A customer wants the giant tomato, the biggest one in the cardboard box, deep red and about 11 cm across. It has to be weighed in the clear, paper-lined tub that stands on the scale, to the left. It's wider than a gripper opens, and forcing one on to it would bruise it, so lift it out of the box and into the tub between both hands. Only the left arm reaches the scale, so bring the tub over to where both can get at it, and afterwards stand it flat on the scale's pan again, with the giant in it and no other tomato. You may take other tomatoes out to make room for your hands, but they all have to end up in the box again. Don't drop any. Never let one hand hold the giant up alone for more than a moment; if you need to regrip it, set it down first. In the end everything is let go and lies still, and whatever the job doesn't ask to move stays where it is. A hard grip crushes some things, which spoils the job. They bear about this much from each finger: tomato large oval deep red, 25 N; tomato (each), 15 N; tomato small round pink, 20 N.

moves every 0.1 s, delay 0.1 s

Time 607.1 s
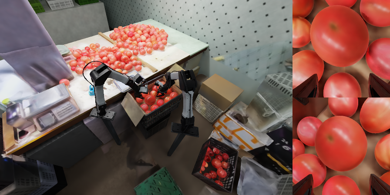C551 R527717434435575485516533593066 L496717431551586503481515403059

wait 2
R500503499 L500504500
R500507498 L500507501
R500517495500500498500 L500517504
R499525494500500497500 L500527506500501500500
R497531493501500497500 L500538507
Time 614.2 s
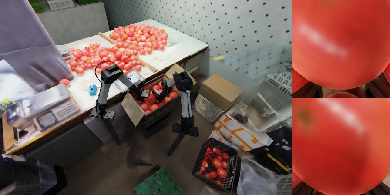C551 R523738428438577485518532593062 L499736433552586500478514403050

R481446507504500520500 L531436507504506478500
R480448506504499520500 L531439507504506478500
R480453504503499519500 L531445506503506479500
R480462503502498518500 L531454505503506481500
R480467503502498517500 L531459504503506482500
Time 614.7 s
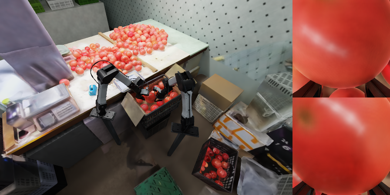C551 R523730429435575488518531593062 L499728434556583501479515403050

R480469504503498517500 L531461505504506482500
R480470505503498517500 L531461506505505482500
R480470506504498517500 L531461507505505482500
R481470506504498517500 L531461507505505482500
R480470506504498517500 L531461507505505482500
R480470506504498517500 L531461507505505482500
R480466506504498517500 L531457507505505482500
R480462506504498517500 L530454507505505481500
R480452506504498517500 L530444508505505481500
R480442506504498517500 L530435508505506481500
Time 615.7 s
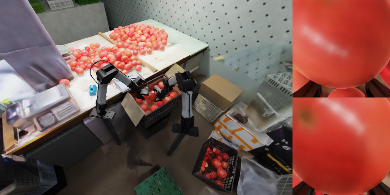C551 R522729428434574487518532593062 L499727433556583499478514403050

R480432507504499517500 L528427509504506481500
R480441507504499517500 L528435509505506481500
R479438507504499517500 L526433509504506481500
R477436505504499517500 L524433507503507482500
R475429505504500516500 L522428506503507482500
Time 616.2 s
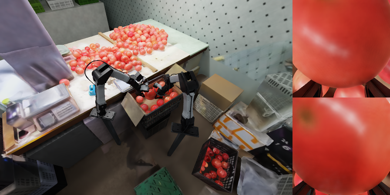C551 R522717429434574489520532593062 L499715434557582499477515404050

R473424505505500516500 L519424506503508482500
R471423505505500515500 L517425505503508482500
R465431507505500514500 L510435506502509484500
R459440509505500514500 L504445507501510485500
R451451514506501513500 L496458510501511485500
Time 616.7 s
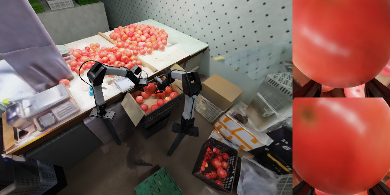C551 R520700431432573494524530592062 L497699437560580498475516405050

R446457519507501513500 L491467513501511485500
R442461525509501513500 L486474516501511486500
R439464530510501513500 L483477518501510487500
R437468533511501514500 L482480519501510487500
R437469533511502513500 L482483517500510487500
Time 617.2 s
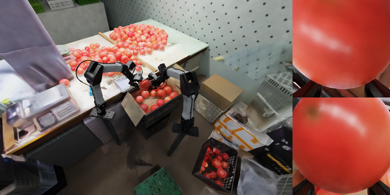C551 R508694437432573499531530590062 L485695444562578493470515406050

R437470533511502513500 L483485517500511487500
R437469534512503513500 L484487517499511487500
R437469534512503513500 L485489517499511486500
R436468533512503513500 L485489516498510486500
R435466532513502514500 L484489515497510486500
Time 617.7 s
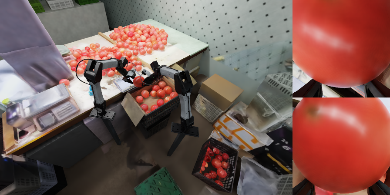C551 R493693446432573506538529588062 L471693456563578493466519408050

R434464531513501514500 L484489514497510486500
R435464531513501515500 L485492513496509487500
R435466529513500515500 L485494511495508488500
R439472528512499514500 L489501509493508489500
R442476528512498514500 L491506508492507490500
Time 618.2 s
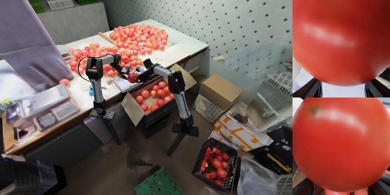C551 R479692457432572514546527585062 L458693469563577495462525411050

R446482528512497513500 L494512506491506491500
R449486526512497513500 L496516504491505492500
R453489521511496512500 L499520499491503493500
R456492518511496511500 L502523495490503494500
R461494513511495510500 L505525489490502495500
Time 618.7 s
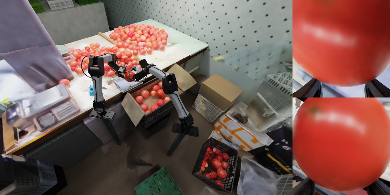C551 R470699467432571517549528583062 L450700480563578496459529414050

R465493510511495510500 L508525486490502495500
R468488507512494510500 L510520482490501495500
R468486506512494510500 L510519480490501495500
R468485506513494510500 L510519480489500495500
R468484507513494510500 L510519480489500496500
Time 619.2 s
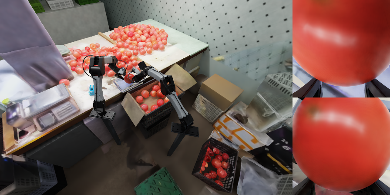C551 R469707468433572516550529582062 L448707482561579497457530414050

R468483507513494510500 L510518480489500496500
R468483507513493510500 L510518480489500496500
R469482507513493510500 L511517479489500496500
R469481506513493510500 L511518478488500496500
R470478505513493510500 L512515477487500496500
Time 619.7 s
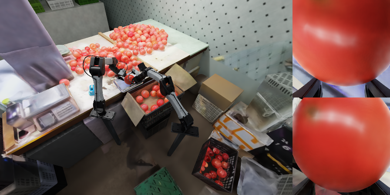C551 R468711469433573515550529581062 L447711483560580499457531415050

R470477505514493510500 L512514476487500496500
R470478505514493510500 L512515476487500496500
R470478505514493510500 L512515475487500496500
R470478505514493510500 L512514475486500496500
R470478505514493510500 L512513475486500496500
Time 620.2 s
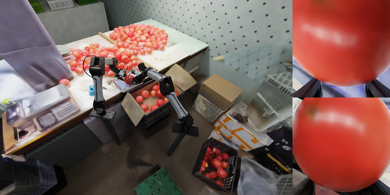C551 R468711469433573515550529581062 L447712483560580500457531415050

R470478505513493510500 L512513475486500496500
R470478505513493510500 L512513475486500496500
R470478505513493510500 L512513475486500496500
R470478505514493510500 L512513475487501496500
R470478504514493510500 L512513475487501496500
R472478504513494510500 L511512476487501496500
R474478504512494509500 L511511477488501496500
R480478503510495507500 L508509481489501497500
R485478501508496506500 L506506485491501497500
R492475500505497504500 L503502490493500498500
R499474498503499502500 L500498495496500499500
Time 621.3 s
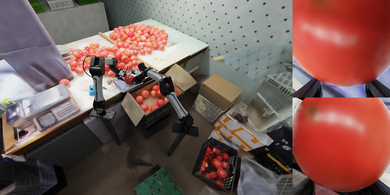C551 R468711469433573515550529581062 L447712483559580500458531415050

R504466496502499501500 L497492498496499499500
R509458495502500501500 L494488499496497500500
R513448494504500501500 L491481497493493500500
R517440496508500502500 L487478492490489499500
R525443497511500500500 L485480487486484499486
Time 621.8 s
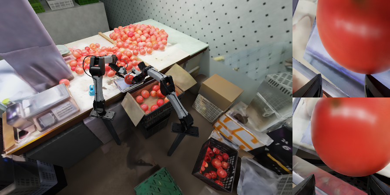C551 R470705464434574511549532581062 L448706489560579507459539417050

R533456498511501497500 L484482483483481499486
R539470500512501494500 L482491484481477499492
R543478503513502492500 L481501484480474499500
R545479504515502491500 L480509484479472498500
R548475508516503491500 L480514483479471498500
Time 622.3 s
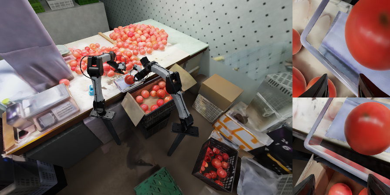C551 R476688455434574513544525586062 L447697490562577515479535409036

R549472510517504492500 L480516487480470499500
R550472510517504492500 L480515489481470499500
R547477509516504492500 L479515491482470500500
R543481510515504491500 L477516491482469500500
R536488512512505492500 L476518492482469501500
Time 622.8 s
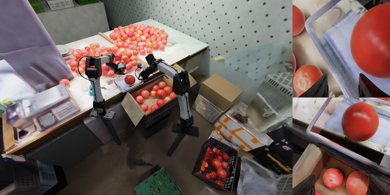C551 R488677451436574521543511590062 L445697490561576523509522403036

R531494514509505493500 L476519492482469501500
R526501514507506493500 L478525494482469501500
R524504515505506494500 L479531495482469501500
R522505515504506494500 L482539495484473502500
R521502515504506495500 L485541496486477502500
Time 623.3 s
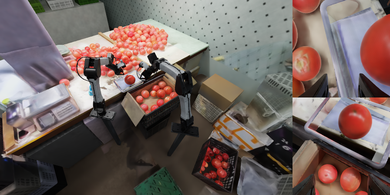C551 R491674450438574525542505591062 L443699491555577532540510409036

R521502515504506495500 L486541496488481503500
R521502515504507495500 L488536494489486504500
R519502513504506496500 L489538491489490504500
R512501508503504497500 L489541489488492504500
R504499504502502499500 L488544487488493505500
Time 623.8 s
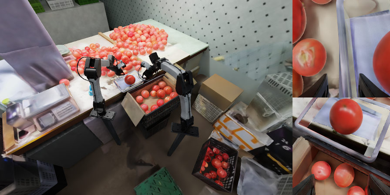C551 R496675453442576529546501589062 L442703494552576539553507416036

R499498503 L488544486488494505500
R498498501 L489543485488495505500
R498498501 L488539485489495505500
R498498500 L488539485489495505500
R498499499 L488540484489496505500
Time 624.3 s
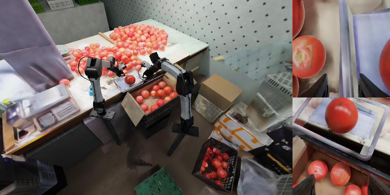C551 R497675455443576531547499588062 L443707495551576539555506417036

L488538484489496506500
L488537483488496506500
L488534482488496506500
L487533482488496505500
L487533482489496505500
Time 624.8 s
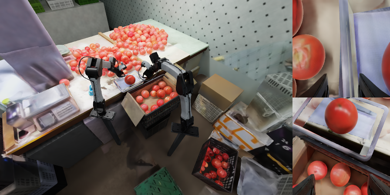C551 R497675455443576531547499588062 L443708495551576540556506417036

L487533483489496505500
L488529484490497505500
L491518490493498504500
L494507494496499502500
L497501496
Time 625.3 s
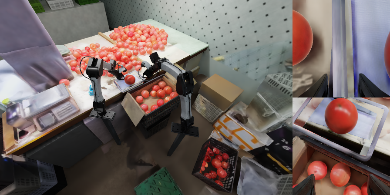C551 R497675455443576531547499588062 L441716492547581534557501418036

L499500498
hold
hold
hold
hold
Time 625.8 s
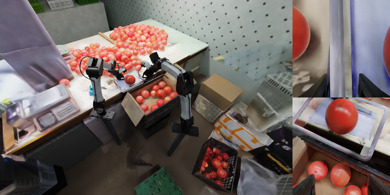C551 R497675455443576531547499588062 L441717491546582533558500418036

L499498501500500500464
L499499501500500500464
L500498501500500499486
L501498501
hold
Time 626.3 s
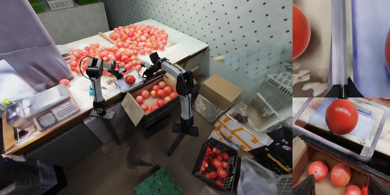C551 R497675455442576531547500588062 L440717491546582533558500418003

hold
L500493501
L500488501
L498473500501500500499
L495459500501499500499
L486442499502497500499
L479428497503495498499
L470422497505493496499
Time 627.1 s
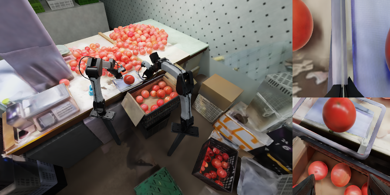C551 R497675455442576531547500588062 L436714489542586529559499419003

L483431502508495493499
L482434501509494492499
L481445499508494492499
L475449497507493492499
L473449500509492492499
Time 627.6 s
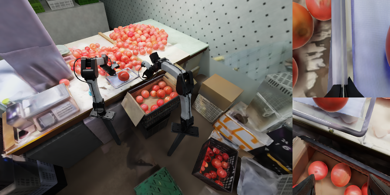C551 R497675455443576531547500588062 L421702485536588531567499426003

L472449501511492492499
L472451501511492493499
L474453500511493493499
L474454499511493493499
L474454499511493493499
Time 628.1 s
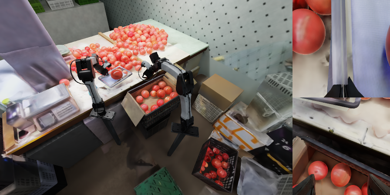C551 R497675455443576531547500588062 L404697482530588536577499437003

L475454500512493493499
L474453499512492493499
L474453499513492493499
L476453498513493493499
L477453496514493494499
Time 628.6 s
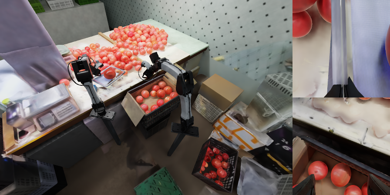C551 R497675455443576531547500588062 L387695477524589539586499449003

L477454495514493494499
L479454495514493494499
L478455494514492494499
L477455495515492494499
L478455496515492495499
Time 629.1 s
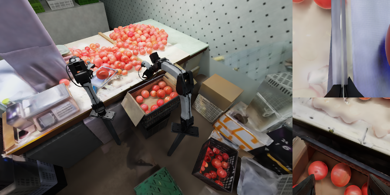C551 R497675455443576531547500588062 L371692469517589541593500462003

L478454496515492495499
L478455496515492495499
L478455496515493495499
L478458495515492496499
L478461494515492496499
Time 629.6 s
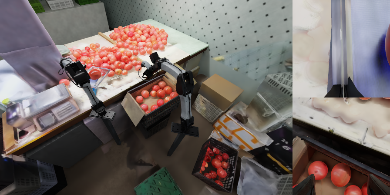C551 R497675455443576531547500588062 L355688461509589544597502477003

L480464494515493495499
L479465492515492496499
L478465493515492496499
L479468494515492496499
L478469493514492496499
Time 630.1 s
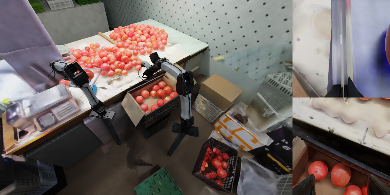C551 R497675455443576531547500588062 L341686450500589546600503493003

L477471493514492496499
L477473494514492497499
L476473493514492497499
L475473493514492498499
L475472494514492498499
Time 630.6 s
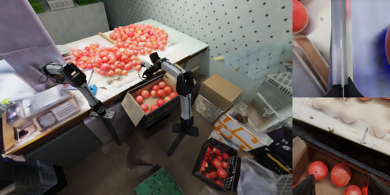C551 R497675455443576531547500588062 L328685439493589546600503509003

L474472493515492499499
L474472492514492498499
L475473493514493499499
L475473492514493499499
L475473491514493499499
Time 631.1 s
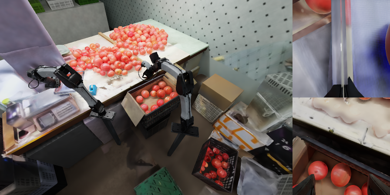C551 R497675455443576531547500588062 L314684427486589544597503523003

L476473491515493499499
L474473490514493499499
L474474490514493499499
L474474491514493500499
L475475490513493500499
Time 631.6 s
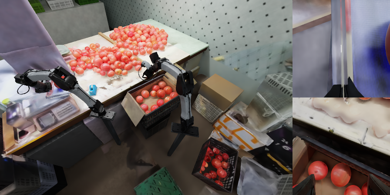C551 R497675455443576531547500588062 L302684415481588543593502536003

L475475489513492500499
L474476490512492500499
L476481491512492500499
L479484493512493500499
L483487496512493500499
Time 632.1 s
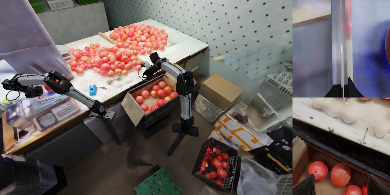C551 R497675455443576531547500588062 L290684404477588542589501546003

L489485502511495501499
L492488506510497502499
L492490508509497503499
L491493507508497503499
L490496506508497503499
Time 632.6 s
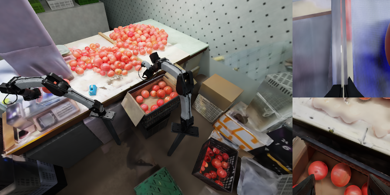C551 R497675455443576531547500588062 L288686401478587544587497549003

L489497506508497504499
L488496506507497504499
L488497506506497504499
L490498506505497504499
L490501506505497504499
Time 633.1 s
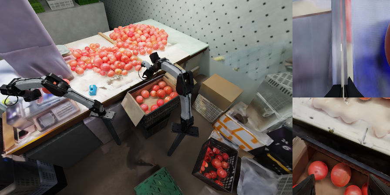C551 R497675455443576531547500588062 L287687401478586546587496550003

L491501506505497503499
L494499505503497502499
L496498504502497501499
L496498504502497501499
L496498504502497501499
L496498504502497501499
L496498504502497501499
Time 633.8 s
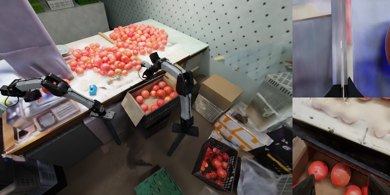C551 R497675455443576531547500588062 L286688401476584548587497549003

L496498504502497501499
L496498503502498501499
L497498502
L498498502
L499498502
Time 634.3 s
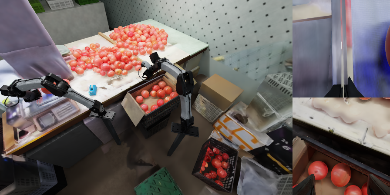C551 R497675455443576531547500588062 L285688401474584548585496553003

L500498502
L500498502
L500498502
L500498502
L500498502
L500498502
L500498502
L500499502
L500498502
L500499502
L500499502
L500499501
L500499501
hold
L500497502501501501534
L500495502501501501534
L502494498499500500523
L505495492496499498500
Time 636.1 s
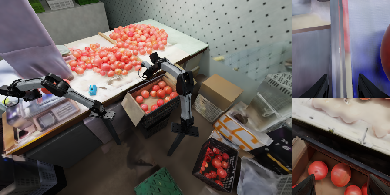C551 R497675455443576531547500588062 L284686404472580554586496551035

L507488487495498498500
L508480484495498499500
L512472481496498499500
L515466476496497499500
L519462475496498499500
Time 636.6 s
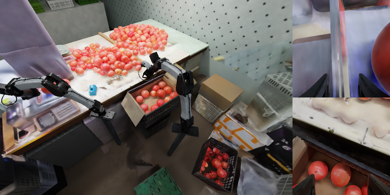C551 R497675455443576531547500588062 L283680404471576558586495550035

L523460477496498499500
L529460482496499498500
L534463485496500497500
L538466487496500497500
L540468487496501497500
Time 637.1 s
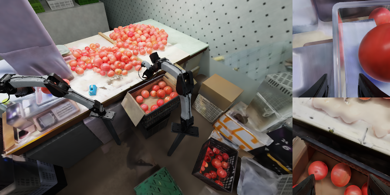C551 R497675455443576531547500588062 L288665400468572561587497550035

L539473488496500497500
L536477488495500497500
L529485489494500496500
L524492490494500495500
L518499489493499495500
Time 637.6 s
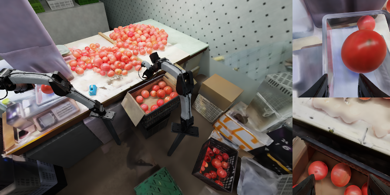C551 R497675455443576531547500588062 L296653399467569564588497548035

L515503489493498494500
L512505488493498495500
L511504488493498495500
L511504488493498496500
L510504488492498496500
